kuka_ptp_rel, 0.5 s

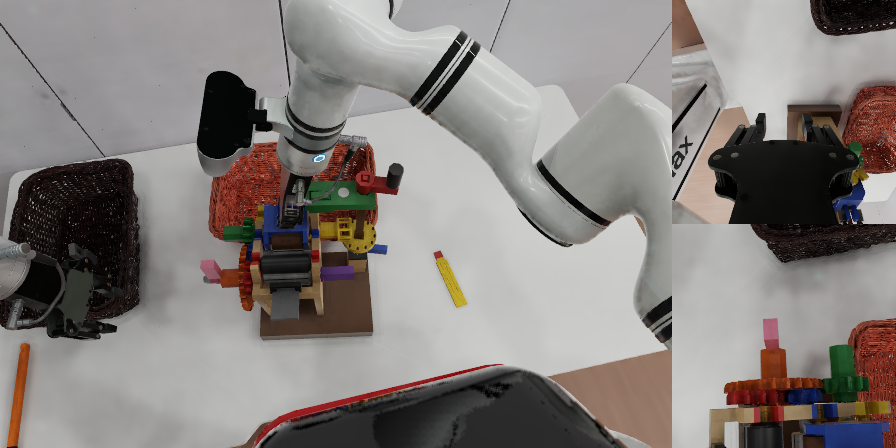R joints 93 105 -97 -42 -120 -96 148, 408 42 259, 7 23 -97, 98 -18 3, 22. L joints -44 -55 114 78 77 92 74, 326 279 248, -4 -26 -97, 99 -17 0, 38. Camera 112 38 792, 44 -10 -89, -21 -98 0

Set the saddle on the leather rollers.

R: PTP_REL {A1 -0.07, A2 0.04, A3 0.06, A4 -0.10, A5 0.01, A6 -0.01, A7 -0.04}
R: GRIP(36.0)
L: GRIP(38.8)
